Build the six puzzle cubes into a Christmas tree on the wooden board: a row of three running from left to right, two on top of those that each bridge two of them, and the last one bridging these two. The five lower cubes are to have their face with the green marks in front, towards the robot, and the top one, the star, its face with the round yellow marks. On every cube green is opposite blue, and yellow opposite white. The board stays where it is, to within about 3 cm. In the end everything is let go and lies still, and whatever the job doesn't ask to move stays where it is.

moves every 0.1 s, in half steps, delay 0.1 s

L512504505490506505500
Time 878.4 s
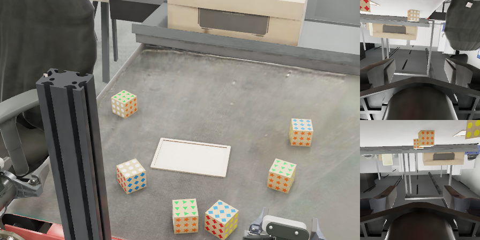C537 R556695426527505596404497527086 L415697469532509594405507531086

L524508509479512511500
L545510516467520520500
L559496523463528526500
L575488528462534532500
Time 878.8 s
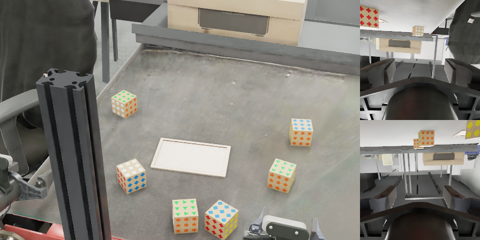C537 R556695426527505596404497527086 L419703470537527589407506536086

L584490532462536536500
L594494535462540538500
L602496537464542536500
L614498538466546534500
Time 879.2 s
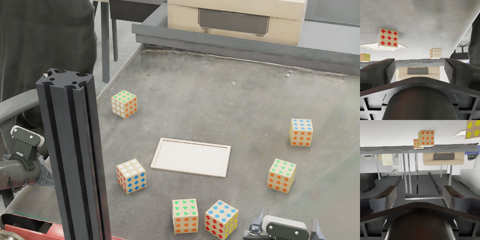C537 R556695426527505596404497527086 L432705474544556570416498554086

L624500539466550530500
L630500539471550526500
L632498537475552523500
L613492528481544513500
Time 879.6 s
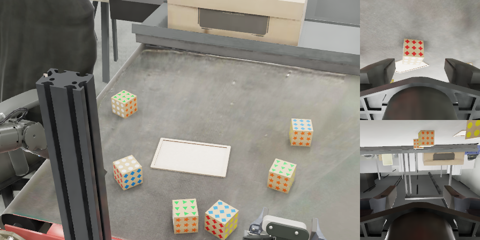C537 R556695426527505596404497527086 L450709482546577544433497574086

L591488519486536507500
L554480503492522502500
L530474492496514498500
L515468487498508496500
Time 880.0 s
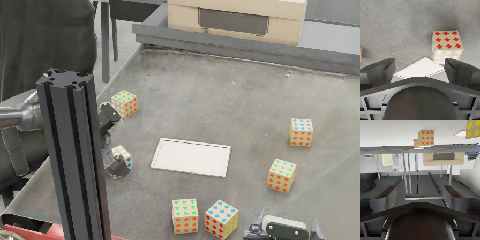C537 R556695426527505596404497527086 L463712487546584529446500584086

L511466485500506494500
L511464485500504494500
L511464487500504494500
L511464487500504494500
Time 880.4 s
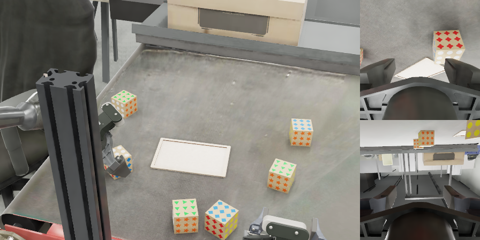C537 R556695426527505596404497527086 L463712487546584529448500585086

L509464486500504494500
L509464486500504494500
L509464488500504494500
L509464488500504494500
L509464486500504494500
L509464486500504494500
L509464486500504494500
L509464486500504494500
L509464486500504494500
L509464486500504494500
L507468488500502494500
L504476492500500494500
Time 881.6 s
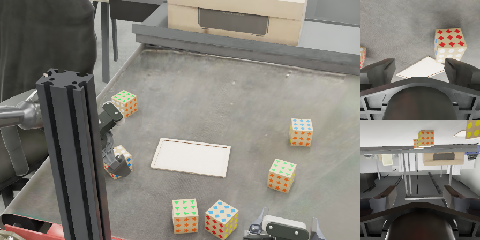C537 R556695426527505596404497527086 L464711486546584528449500586086

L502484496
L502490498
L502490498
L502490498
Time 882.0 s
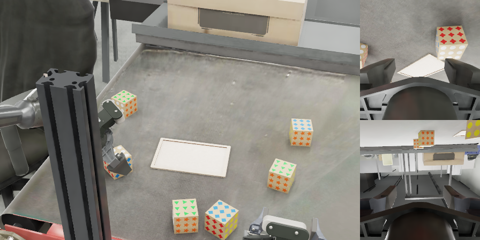C537 R556695426527505596404497527086 L464709485547584528449501586086

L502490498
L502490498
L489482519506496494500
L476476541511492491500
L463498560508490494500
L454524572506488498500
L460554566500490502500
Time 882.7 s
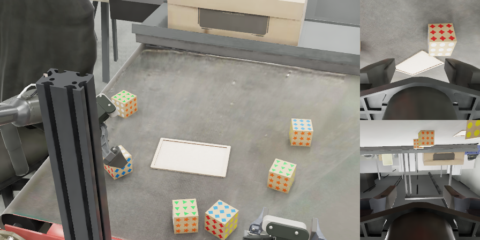C537 R556695426527505596404497527086 L460708491549581532446500584086

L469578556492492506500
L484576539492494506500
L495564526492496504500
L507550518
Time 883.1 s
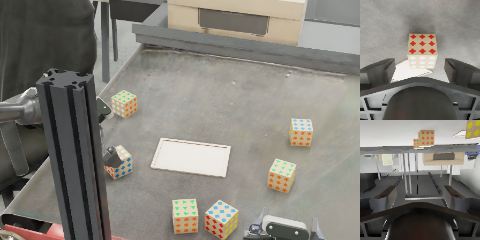C537 R556695426527505596404497527086 L456717499546583531443501582086

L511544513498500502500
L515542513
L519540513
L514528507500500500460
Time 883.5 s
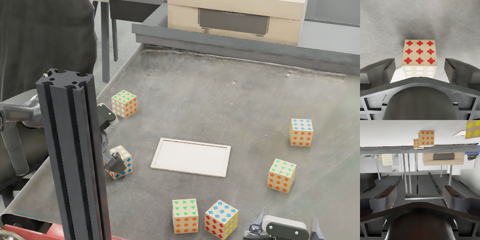C537 R556695426527505596404497527086 L458724502546584531442501582086

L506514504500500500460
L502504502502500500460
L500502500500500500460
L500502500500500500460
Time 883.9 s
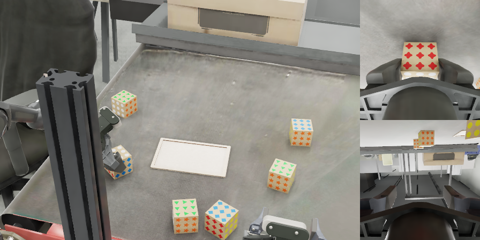C537 R556695426527505596404497527086 L460726503546583531442501582055

L500504498500500500460
L498476498
L498446498502502498490
L512426499493488488490
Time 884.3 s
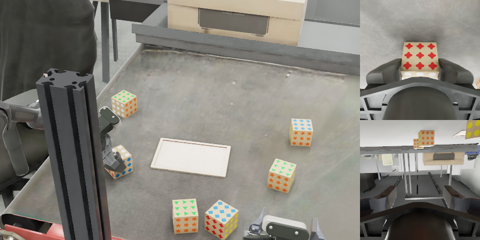C537 R556695426527505596404497527086 L460725503546584531442501582055

L526414501485476479490
L550426505466454466490
L568440506450440455490
L578452506441430449490
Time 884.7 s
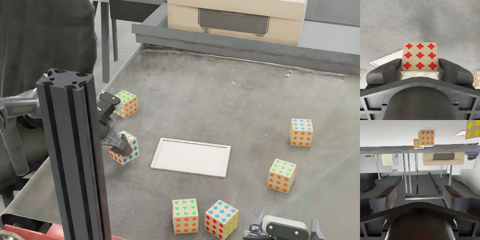C537 R556695426527505596404497527086 L465714504551581530431517570055

L584462508433426446490
L586468507427428446490
L586468507425430446490
L586470507423430448490
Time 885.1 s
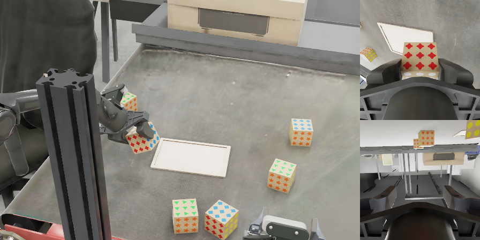C537 R556695426527505596404497527086 L479709507560576526420555524055

L586474507421432450490
L586478505416436454490
L586480505414438453490
L586480505412440455490
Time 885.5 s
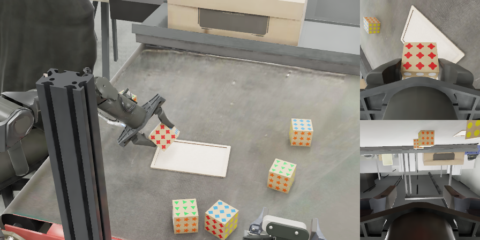C537 R556695426527505596404497527086 L493708510568570521438570466055

L586480503410440457490
L586480503408442457490
L586480501406444459490
L584480500408448461490
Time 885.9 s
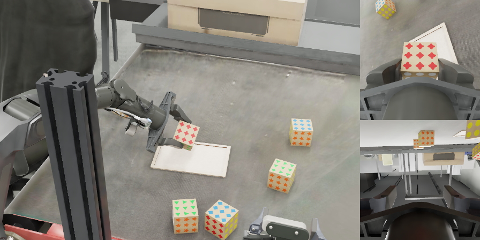C537 R556695426527505596404497527086 L507711513575564515472552419055

L580478498410452461490
L566474495424462466490
L552468493437472471490
L532460492461484480490
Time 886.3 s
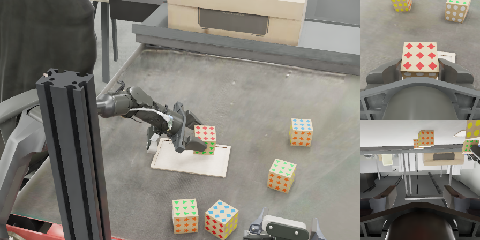C537 R556695426527505596404497527086 L519716515580559511504513401055

L517450487481494485490
L509444484491500487490
L507444484497502488490
L505444482497504488490
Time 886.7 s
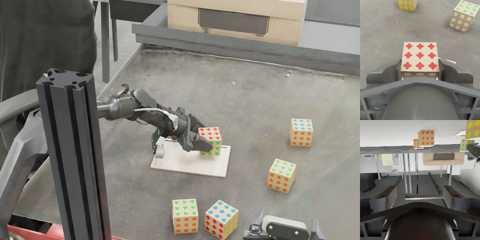C537 R556695426527505596404497527086 L521718516581558511512502401055

L505444482497504490490
L505446482497504490490
L505446482497504490490
L505446482497504490490
L505446484497504490490
L505448484497504490490
L503448484497504490490
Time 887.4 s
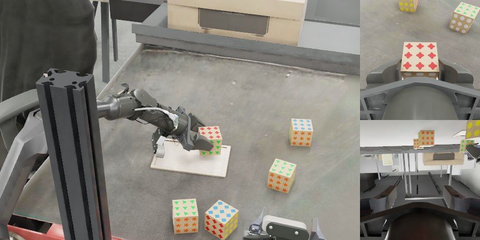C537 R556695426527505596404497527086 L522717516581557511512502401055

L503448484497502490490
L503448484499502490490
L503448484499504490490
L503448480497504490490
L503448480497504490490
L503448480497504490490
L503448480497504490490
L503448480497504490490
L503454484498504492490
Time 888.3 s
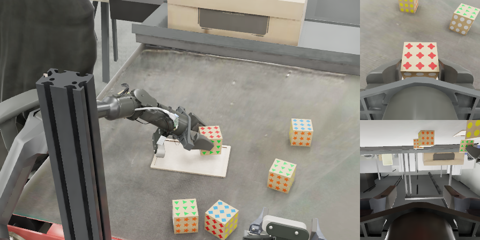C537 R556695426527505596404497527086 L522716516582556511512501401055

L501464488500502494490
L500480494
L500490498
L500492498
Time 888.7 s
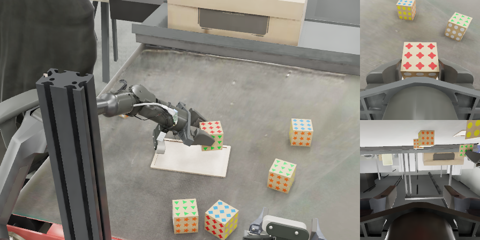C537 R556695426527505596404497527086 L522712515584554510511500401055

L500492498
L500506500496512500490
L502518502494522502490
R501502510490500503500 L502526500494538502490
R503502520478498505500 L500538502498546504490
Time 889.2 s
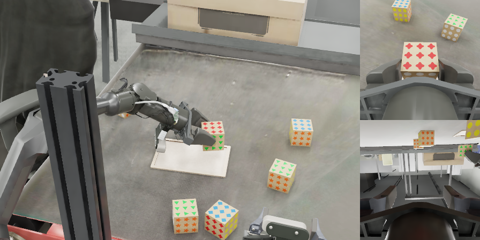C537 R556696426527506596404497527086 L523712514585553502503499400055

R504500538468496508500 L498548500502540502490
R505480550468496508500 L496550496504530502490
R509468567468496508500 L498546496502518500490
R510468579468494506500 L500538498500508500490
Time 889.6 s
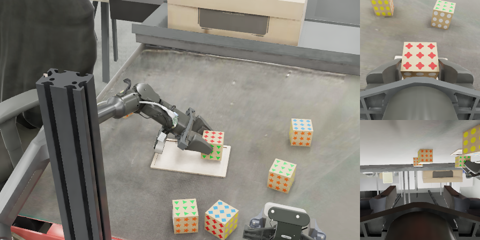C537 R557701432524528593404497526086 L524720514582555485483498401055

R511468593468494506500 L498520500
R513468605470494504500 L498504502
R516464621474494503500 L498500502498500498514
R517462631478492503500 L498500502498500498512
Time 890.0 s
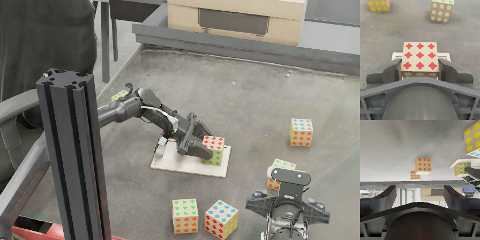C537 R559700446520550585403498524086 L524724514582555484481499402055

R519460643484492501500 L480474505498500498510
R518456649488492499500 L464448506496500496500
R518450653496492500500 L447432509500498498500
R520446653500492498500 L439424511506498502500
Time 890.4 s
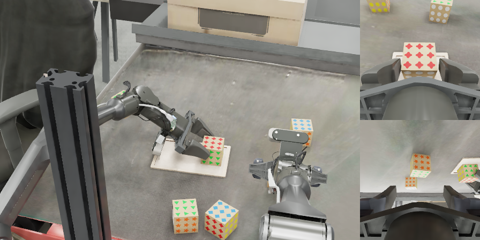C537 R562701469515563576402499520086 L521721514582555483480499402066

R520440653506492496500 L433420517523492513520
R518434651510492499500 L429424518539488522520
R516428651514492497500 L419410520560482531510
R516422649518492497500 L410396527578478536500
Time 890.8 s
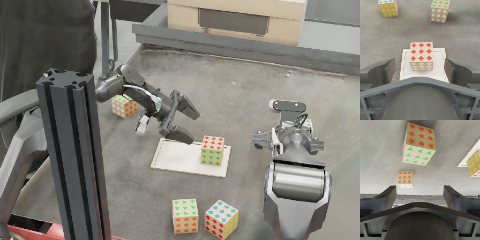C537 R566703496512567574401499517086 L510707516577563494482513402085

R515416643522492495500 L406384531588478535500
R513408635526492495500 L404378535594480533500
R510406607526494495500 L406380537593482531500
R506400582524494495500 L410382539593484529500
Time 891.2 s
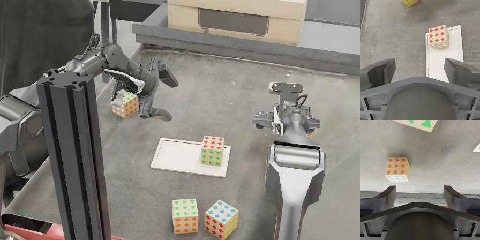C537 R570706520510565575401500513086 L495685518564571531483552417085

R502394544522496495500 L428402538577488524500
R497384516522496495500 L444422535565490519500
R494376500522498497500 L470456532543494512500
R494372498522498497500 L488482533528496507500
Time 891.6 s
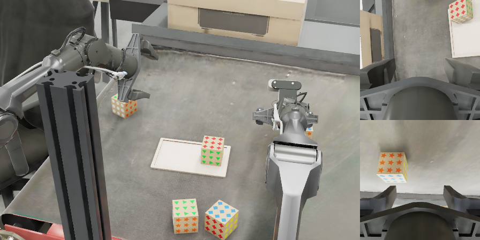C537 R571710528509565576401500512086 L483669519554562557478576438085

R494372498522498497500 L500496532520498505500
R494372498522498497500 L502500532516498503500
R494374498522498497500 L502498532516498503500
R494374498522498497500 L504496532518498503500
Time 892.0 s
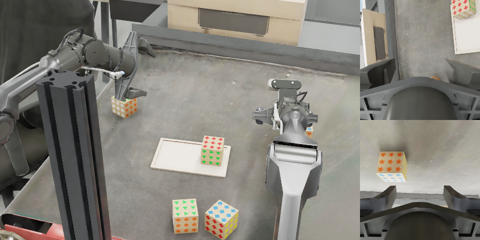C537 R571710529509565576401500511086 L482668519553561558477577440085

R494376498522500497500 L502496532518498503500
R494376496522500497500 L502496532518498503500
R496374496522500495500 L502496532518498503500
R496374496522498495500 L504496532518498503500
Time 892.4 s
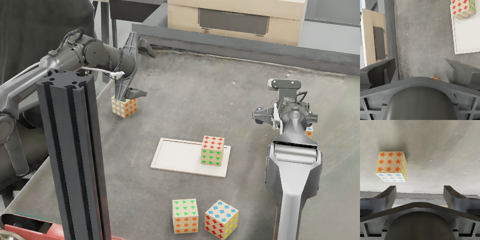C537 R570710529508565576401499512086 L482668519553561558477577440085

R496376496522498495500 L504494532518498503500
R496374496522498495500 L502494532518498503500
R496376496522500495500 L502494532518498503500
R496374496522500497500 L502494532518498503500
R496376496522500497500 L502494532518498503500
R496374496522498495500 L502494532518498503500
R496374496522498495500 L502494532518498503500
R496376496522500495500 L503496528514498503500
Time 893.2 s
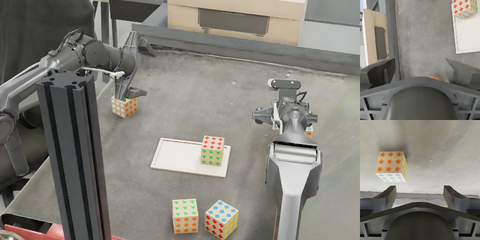C537 R570710529508565576401500511086 L482668519553560560477578442085

R496376496522500495500 L505500522510498501500
R496376496522500497500 L505506514
R496374496522498497500 L505506512
R496374496522498497500 L503506510
